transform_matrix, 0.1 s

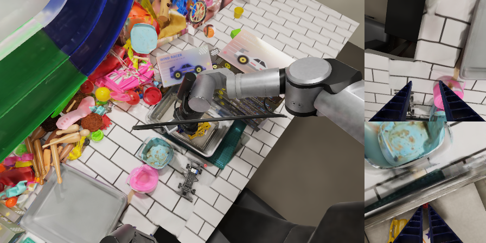R 469 -130 19, 10 37 -92, 97 -24 1, 12. L 314 219 126, 0 2 -100, 94 33 1, 51. Camera 310 38 771, 22 -26 -94, -76 -66 1
right matrix: 0.218 0.971 0.098 0.469 0.898 -0.239 0.370 -0.130 0.383 0.007 -0.924 0.019; gripper: 0.012
left matrix: -0.329 0.944 -0.002 0.314 0.944 0.329 0.024 0.219 0.023 0.006 -1.000 0.126; gripper: 0.051

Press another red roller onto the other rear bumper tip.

right gripper: 0.000
left gripper: 0.052
